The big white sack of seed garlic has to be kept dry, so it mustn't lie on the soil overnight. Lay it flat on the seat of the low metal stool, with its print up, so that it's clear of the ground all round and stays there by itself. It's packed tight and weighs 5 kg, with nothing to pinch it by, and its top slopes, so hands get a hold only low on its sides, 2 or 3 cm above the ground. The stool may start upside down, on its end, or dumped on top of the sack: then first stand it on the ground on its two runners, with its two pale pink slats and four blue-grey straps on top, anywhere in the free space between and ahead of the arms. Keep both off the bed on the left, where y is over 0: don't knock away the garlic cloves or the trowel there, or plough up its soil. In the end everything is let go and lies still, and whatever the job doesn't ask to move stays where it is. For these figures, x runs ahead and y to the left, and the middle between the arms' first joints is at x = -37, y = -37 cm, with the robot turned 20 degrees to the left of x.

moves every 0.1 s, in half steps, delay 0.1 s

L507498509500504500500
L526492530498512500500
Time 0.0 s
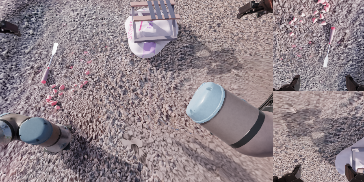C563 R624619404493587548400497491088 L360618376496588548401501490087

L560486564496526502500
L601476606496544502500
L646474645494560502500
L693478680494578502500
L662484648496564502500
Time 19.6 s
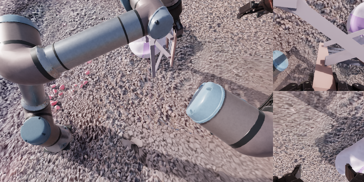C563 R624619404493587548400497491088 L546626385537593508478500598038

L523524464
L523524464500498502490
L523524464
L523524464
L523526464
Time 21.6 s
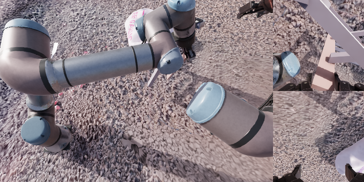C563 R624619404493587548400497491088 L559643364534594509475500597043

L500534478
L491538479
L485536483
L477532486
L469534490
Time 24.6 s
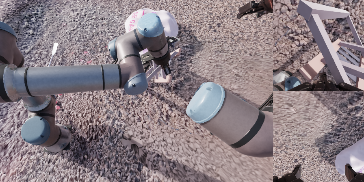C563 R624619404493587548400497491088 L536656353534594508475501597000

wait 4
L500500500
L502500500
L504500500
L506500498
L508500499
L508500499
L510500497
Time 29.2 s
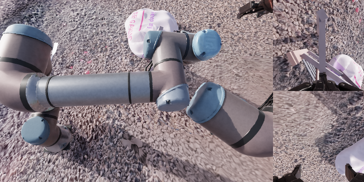C563 R624619404493587548400497491088 L533642357485586549433455559000

hold
hold
L500500498498500498540
L500500498498500498540
L498500498498500498540
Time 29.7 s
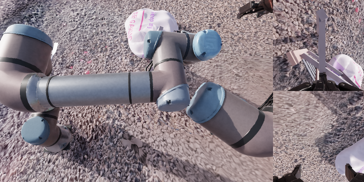C563 R624619404493587548400497491088 L533642357486586549433455559000

L498500500500500500540
L498498500500500500540
L498500502500500500538
L498500502500500500523
L498500502500500500521
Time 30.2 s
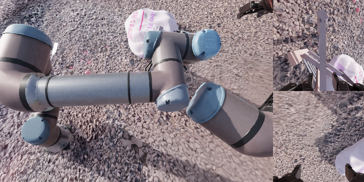C563 R624619404493587548400497491088 L533642357486586549433456559042

L500500500500500500518
L500500500500500500507
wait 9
L500510506
L497520512
L495528516
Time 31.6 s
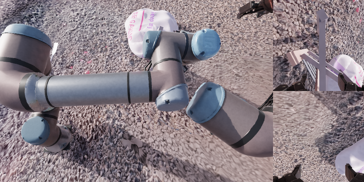C563 R624619404493587548400497491088 L533643357486586549433456559061

L493534518
L493534520
L493532518
L493528518
L493526516
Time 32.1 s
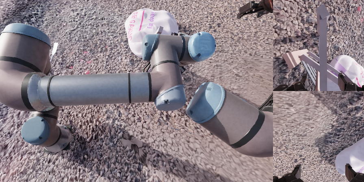C563 R624619404493587548400497491088 L532647360486586549433456559061

L495522514
L495520514
L495518512
L495516512
L495514510
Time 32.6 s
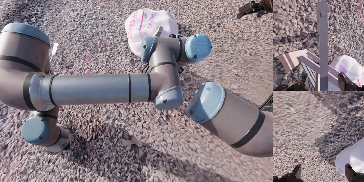C563 R624619404493587548400497491088 L532651361486586549433456559061

L495514510
L497512508
L497510508
L497510508
L498508506
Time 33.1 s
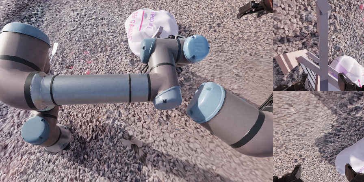C563 R624619404493587548400497491088 L531653363486586549433456559061

L498508506
L498508506
L498508506
L498510506
L498510506
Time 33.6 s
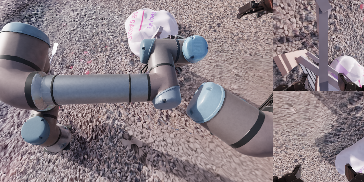C563 R624619404493587548400497491088 L531654363486586549433456559061

L498510506
L498510506
L498508506
L500508506
L500508506
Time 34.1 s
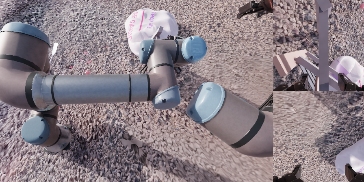C563 R624619404493587548400497491088 L531655364486586549433456559061

L500508504
L500508502
L500506502
L500504502
L500504502
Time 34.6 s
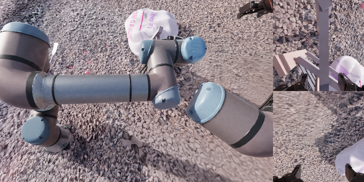C563 R624619404493587548400497491088 L531655364486586549433456559061

hold
hold
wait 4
L500498500500500498460
L500498500498500498460
L500498500498500500460
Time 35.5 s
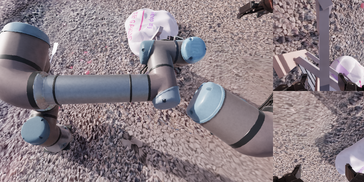C563 R624619404493587548400497491088 L531656365486586549433456559061

hold
L498496498500500500460
L500496498500500500462
L500498498500500500477
L500498500500500498478
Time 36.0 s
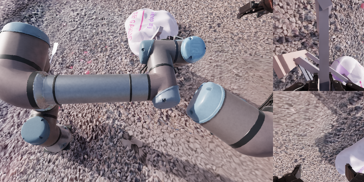C563 R624619404493587548400497491088 L530656365486587548433456560019

L500498500500500500482
L500498500500500498483
L500498500500500500483
hold
hold
hold
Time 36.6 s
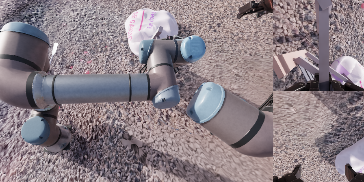C563 R624619404493587548400497491088 L530656364486587548433456560017

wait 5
L500492506496500498490
L499482514492500497490
L497474520488500495490
L494468524486500495490
L492464525484500495490
L492460525482500495490
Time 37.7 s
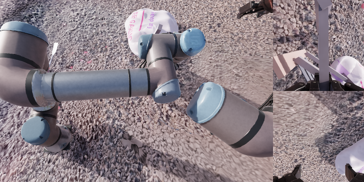C563 R624619404493587548400497491088 L530653366487589545432459561017

L490458525482500495490
L493468520486500497490
L493468520486500497490
L493468520486500497490
L492468522484500497490
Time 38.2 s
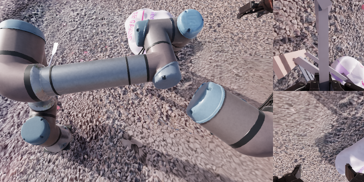C563 R624619404493587548400497491088 L529647370489592537431466564017

L490466525484500497490
L490464525482500495490
L493472520486500497490
L489470517484502497490
L485470513484502497490
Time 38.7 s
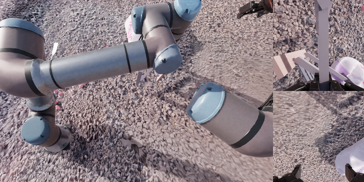C563 R624619404493587548400497491088 L528642373491595530431473567017

L483468511484504495490
L476468504482506495490
L472468500480508495490
L468466494480508495490
L467468488482510495490
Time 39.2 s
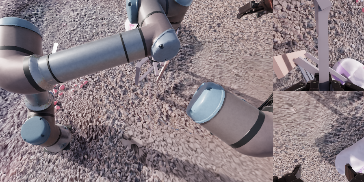C563 R624619404493587548400497491088 L525638375493597522432480570017

L465472483482512495490
L473478484486510497490
L473486480488512497490
L474492478488512499490
L474494474490512499490
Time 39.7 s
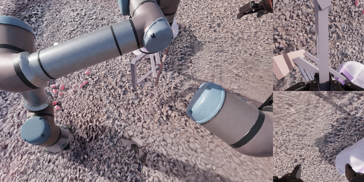C563 R624619404493587548400497491088 L521635373496599514436487575017

L474496474490512499490
L476496474490512497490
L478496476492510497490
L479496478492510497490
L481496481492508497490
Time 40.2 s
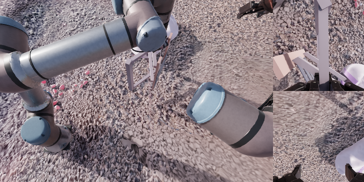C563 R624619404493587548400497491088 L517634369497600509440491580017

L483498483494508500490
L485498485494508500490
L487498485494506500490
L487498487496506500490
L489498487496504500490
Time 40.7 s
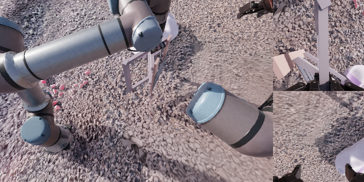C563 R624619404493587548400497491088 L515634367498600506444494582017

L489498489496504498490
L491498489
L491498489496504498490
L493498491
L493498491496504500490
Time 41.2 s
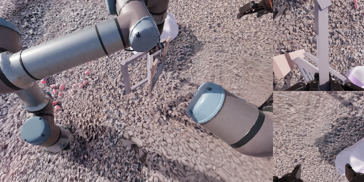C563 R624619404493587548400497491088 L514634365498600505445495584017

L493498491
L492498493
L493498491496504500490
L492498493
L493498491
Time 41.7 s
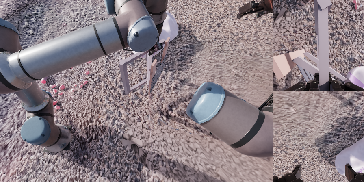C563 R624619404493587548400497491088 L513634364498600503447496585017

L493498491498504498490
L493498491
L493500491498504498490
L494498494
L496500494
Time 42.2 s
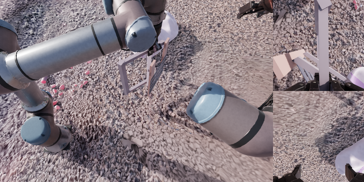C563 R624619404493587548400497491088 L512634364499600502448497585017

L498498496
hold
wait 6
L490504497500510502490
L478506494500522502490
L469510492500532500490
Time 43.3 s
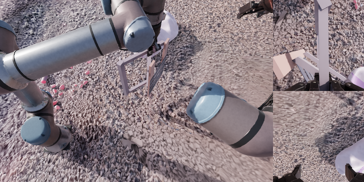C563 R624619404493587548400497491088 L511633363499600502450498587017

L463512489500538500490
L459512489500542500490
L457512489500544500490
L457512489502544500490
L457512489502546500490
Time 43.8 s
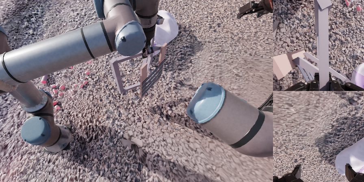C563 R624619404493587548400497491088 L506635361500600502468498595017

L457512489502546500490
L457512489502546500490
L457512487502546500490
L457512487500546500490
L457512487500546500490
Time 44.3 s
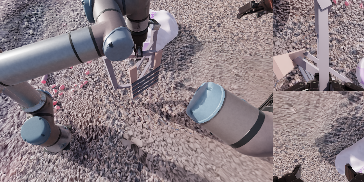C563 R624619404493587548400497491088 L499637359500600502491498600017

L457514489500548500490
L457514489500550500490
L457514491500552500490
L457514491500556500490
L455514491502558500490
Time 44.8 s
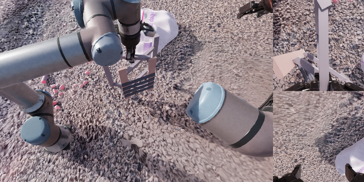C563 R624619404493587548400497491088 L493639357501600502517498599017

L455514491502560500490
L455514491500562500490
L454512493500562500490
L454512493500562500490
L456512493500562500490
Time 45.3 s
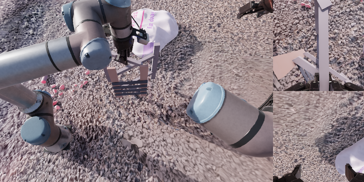C563 R624619404493587548400497491088 L486641356502600502547497588017

L456514493500562500490
L456514493500562500490
L456514493500562500490
L457514491500562500490
L457514491500562500490
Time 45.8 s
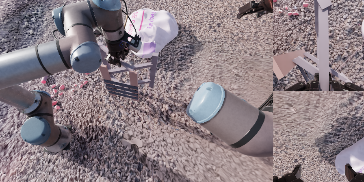C563 R624619404493587548400497491088 L479642355502600501572497569017

L457514491500562500490
L457514491500562500490
L457514491500562500490
L457514491500562500490
L457514491500562500490
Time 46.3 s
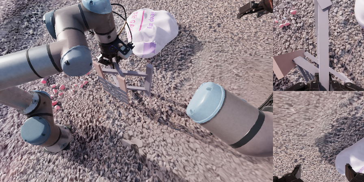C563 R624619404493587548400497491088 L472644353503600501591497542017

L459514491500562500490
L459516491500562500490
L459516491500562500490
L468512494500548500490
L470514494500542500490
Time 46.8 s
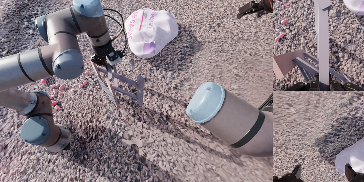C563 R624619404493587548400497491088 L466646352503600500599497511017

L474514494500538500490
L476516494500534500490
L480518497500526500490
L484520497500520500490
L486522497500514500490
